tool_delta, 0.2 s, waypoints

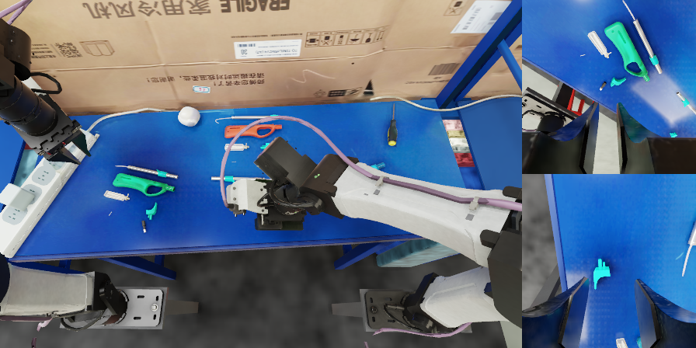R 32 649 195, -42 91 5, -6 -8 100, 48. L -359 513 273, -11 98 14, 72 -1 70, 19. Camera 702, -1 91 41, 100 1 0

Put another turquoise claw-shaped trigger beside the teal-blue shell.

R482488516506493501506 L500500500500500500499
